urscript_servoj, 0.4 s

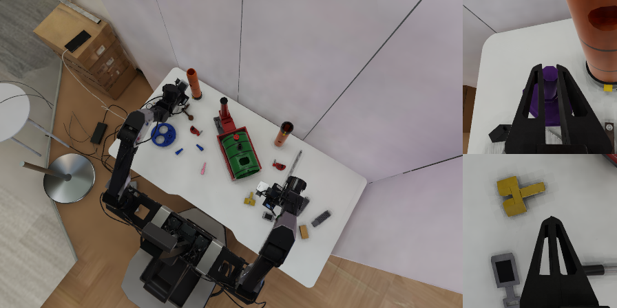R joints 6 127 -85 47 32 -85, 359 -204 131, -1 54 -84, 100 2 1, 0. L joints 5 144 -87 -27 9 19, 606 405 107, 83 23 -51, 3 -93 -38, 13. Camera 165 -159 1323, 22 14 -97, 53 -85 0
servoj([0.0998, 2.2114, -1.4901, 0.8163, 0.5650, -1.4761]) # right
rq_move(255) # right
servoj([0.0796, 2.5209, -1.5197, -0.4625, 0.1610, 0.3377]) # left
rq_move(222) # left

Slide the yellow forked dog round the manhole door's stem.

servoj([0.0547, 2.2914, -1.4937, 0.8581, 0.6114, -1.6511]) # right
rq_move(122) # right
rq_move(255) # left
